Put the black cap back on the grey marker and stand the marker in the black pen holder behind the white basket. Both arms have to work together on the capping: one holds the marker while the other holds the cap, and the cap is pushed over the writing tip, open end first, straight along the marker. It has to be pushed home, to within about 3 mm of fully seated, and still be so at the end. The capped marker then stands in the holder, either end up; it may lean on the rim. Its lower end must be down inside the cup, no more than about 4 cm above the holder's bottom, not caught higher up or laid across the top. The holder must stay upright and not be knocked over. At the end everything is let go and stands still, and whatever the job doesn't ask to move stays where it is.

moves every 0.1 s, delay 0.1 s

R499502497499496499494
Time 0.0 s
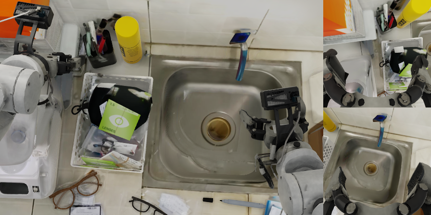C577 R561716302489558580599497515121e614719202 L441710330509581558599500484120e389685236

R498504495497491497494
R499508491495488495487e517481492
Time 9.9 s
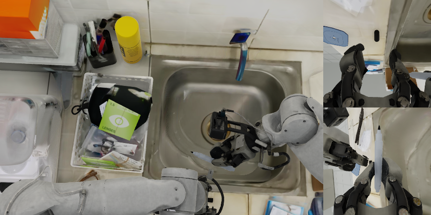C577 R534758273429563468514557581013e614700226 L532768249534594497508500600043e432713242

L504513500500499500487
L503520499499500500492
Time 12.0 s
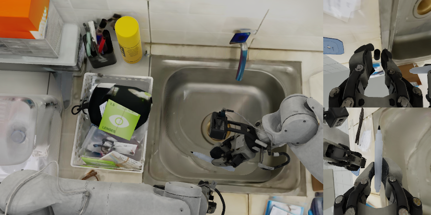C577 R534758273429563468514557581013e614700226 L531767252532593516516478596012e431705248

L479476520516507502490
L478480522514507501490e479471511
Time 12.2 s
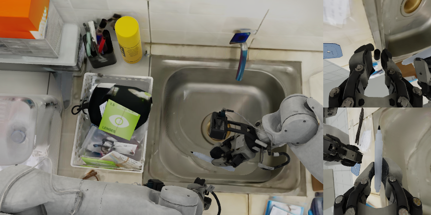C577 R534758273429563468514557581013e614700226 L527761256531591526521467592012e428701250

L482486518510505501490e483472510
L481489522510505502490
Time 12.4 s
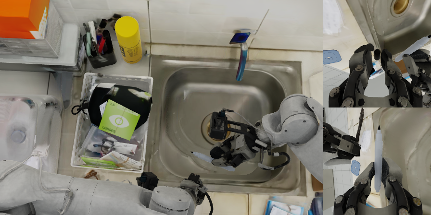C577 R534758273429563468514557581013e614700226 L523758260532590531525460588012e424696251

L478491525511506501490
L476492527511505501490
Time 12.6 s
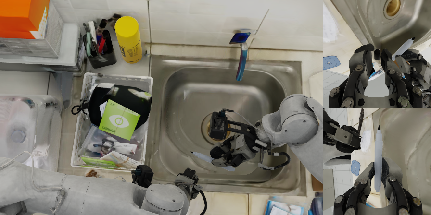C577 R534758273429563468514557581013e614700226 L519757265533587537529454584012e420692252

L479495527511505501490
L483497527510506501490
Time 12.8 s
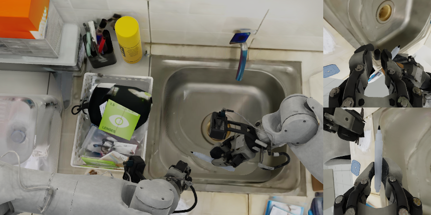C577 R534758273429563468514557581013e614700226 L516756269534585541531449580012e416690251

L485499523508505501490
L488499518506503501490
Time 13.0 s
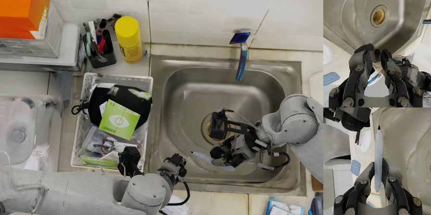C577 R534758273429563468514557581013e614700226 L512755276536581546535443574012e412688250

L495499515505503501490
L501497513505504500490
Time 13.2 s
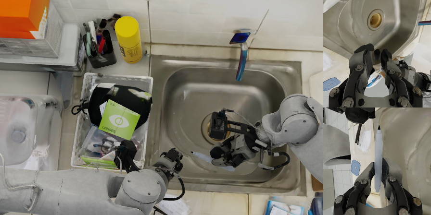C577 R534758273429563468514557581013e614700226 L511755278536580548537441572012e411687250

L502496512505503500490
L501497509504502500490
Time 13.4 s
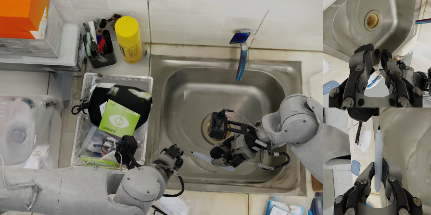C577 R534758273429563468514557581013e614700226 L512754280537578550538438569012e411686250

L501498506503502500490
L503499503
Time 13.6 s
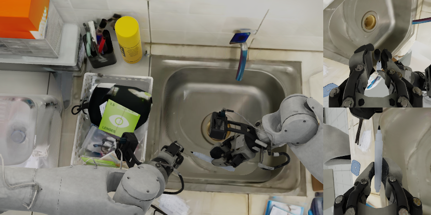C577 R534758273429563468514557581013e614700226 L512753282538577551539436566012e411686250

L505500501
L507499500
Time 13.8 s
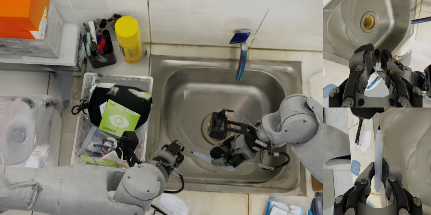C577 R534758273429563468514557581013e614700226 L513753282538577552539436566012e411686251

L507499500
L505499500
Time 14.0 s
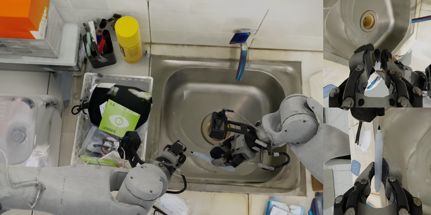C577 R534758273429563468514557581013e614700226 L514753282538577552540436566012e412686251

L502499500
hold
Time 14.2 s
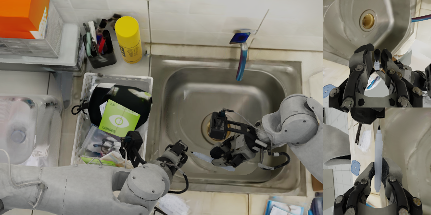C577 R534758273429563468514557581013e614700226 L515753282538577552540436566012e413686251

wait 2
R498500502
R496500503
R495500503
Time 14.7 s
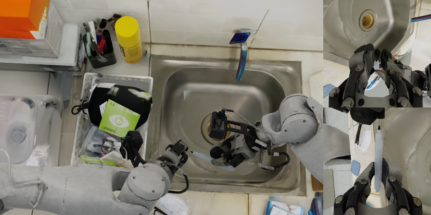C577 R533758273429562468514557581013e614700226 L515753283538577552540436566012e413686251

R495500503
R495500503
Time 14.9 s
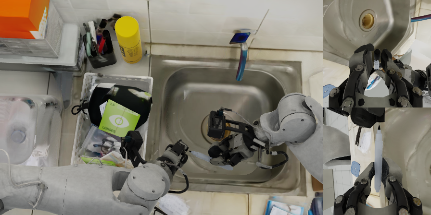C577 R532758274428562468514557581013e613700227 L515753283538577552540436566012e413686251

R496500503e498494506
R495499502e498493506
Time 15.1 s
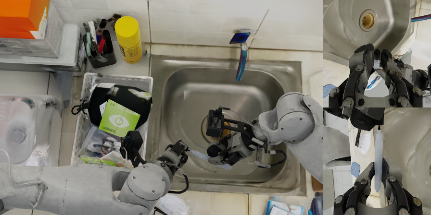C577 R531757275428562469514557581013e613699228 L515753282538577551540436566012e413686251

R496500502
R495499502 L502500500
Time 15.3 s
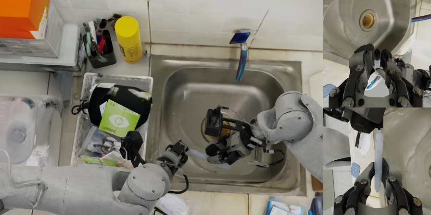C577 R531757275429562468514557581013e613698229 L515753282538577551540436566012e413686251

R493499502 L504501499
R495500502 L503501499
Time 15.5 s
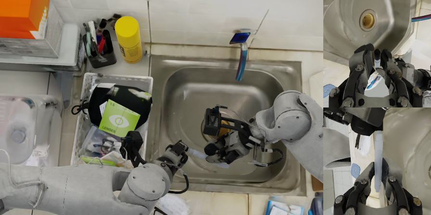C577 R530757275429562468514557581013e613698229 L515753282538577551540436566012e413686251

R495500502 L504501499
R494499502 L507501497
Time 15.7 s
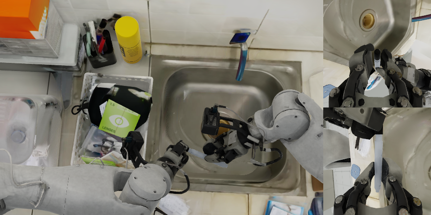C577 R529757276429563469514557581013e612699230 L515753282538577552540436566012e414686252

R493498501 L507501496
R492498502 L507501496
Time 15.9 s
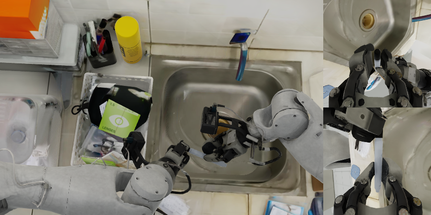C577 R529757276429563468515557581013e612699230 L516754282538577552540436566012e415687252

R492498502e496495507 L509501496
R491497502e497495507 L509501495
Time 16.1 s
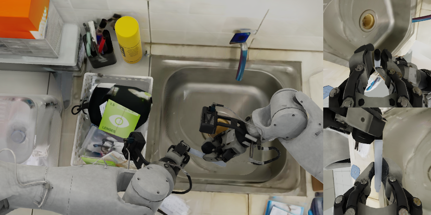C577 R528757276430564468515557581013e611698231 L516754283536577552540436566012e416687252

R489496502 L511500494
R487495503 L512499493
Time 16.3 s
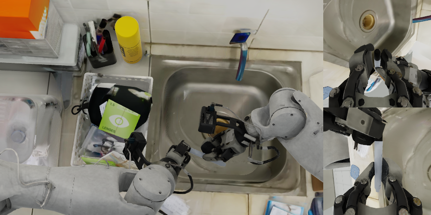C577 R528758276430564468516557581013e611697232 L516755283536577553540436566012e416687252

R500500500500500500490 L500500500500500500490
R500500500 L500500500
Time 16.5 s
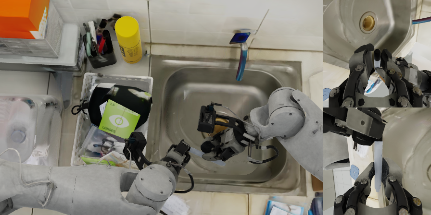C577 R528758277431565468516557581013e611697232 L516755283535577553540436566012e417688252

hold
R498499501
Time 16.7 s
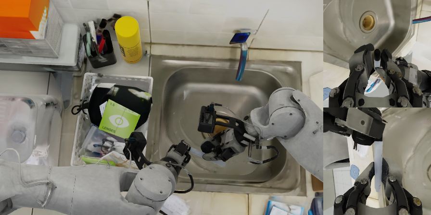C577 R528758277430564468516557581013e611697232 L516755283536577553540436566012e417687252

R499499500 L500500499
R500500500 L499499500
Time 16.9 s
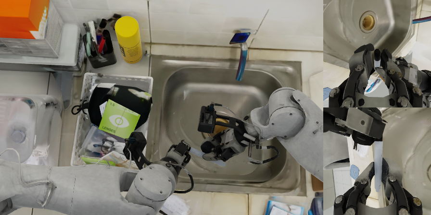C577 R528758277430564468516557581013e611697232 L516755283536577553540436566012e416687252

hold
hold
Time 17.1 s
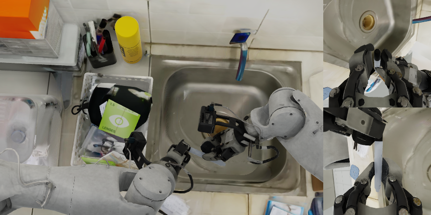C577 R528758277430564468516557581013e611697232 L516755283536577553539436566012e416687252

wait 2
R500500500500500500527
R500500500500500500527
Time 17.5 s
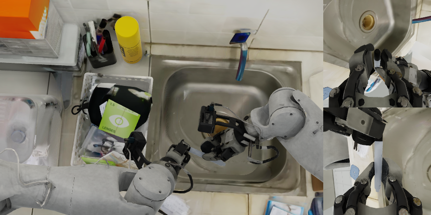C577 R528758277430564468515557581017e611697232 L516755283536577553540436566012e416687252

R500500500500500500521
R500500500500500500505
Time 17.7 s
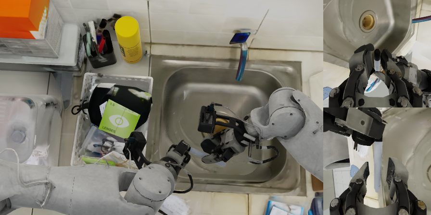C577 R528758277430564468515557581037e611697232 L516755283536577553540436566012e416687252

hold
hold
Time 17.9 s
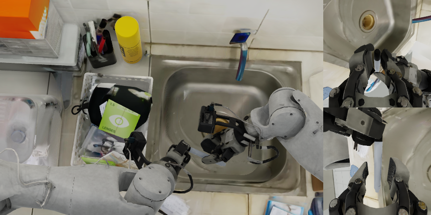C577 R528758277430564468515557581038e611697231 L516755283536577553540436566012e416687252

hold
R505492499502504498500
R509484499503508497500
R521482500502504499500 L496498502503502501490
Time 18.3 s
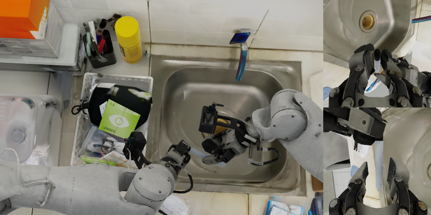C577 R529756276430565472520556581038e613696230 L516755283536577553540436566012e416687252

R530484500500498501500 L493495504505504502490
R533487503499497500500 L492495503505505502490
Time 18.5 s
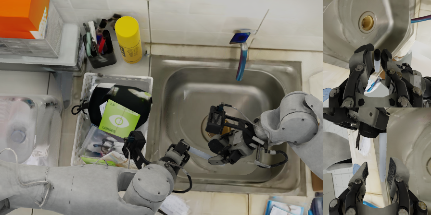C577 R534752276429565473520555581038e616694227 L515754283537576554541435564012e415686252

R529490510499498500500 L486488509508508503490
R526492515499497501500 L478481514510510504490
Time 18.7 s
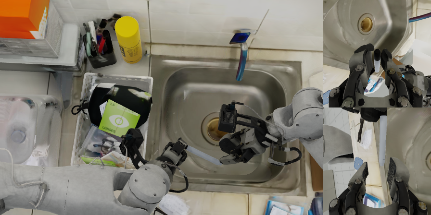C577 R540750276430565470518556581038e617692226 L514752284538574556545433559012e413684252

R518495513 L481483514508507503490
R507498507 L482484514507505503490
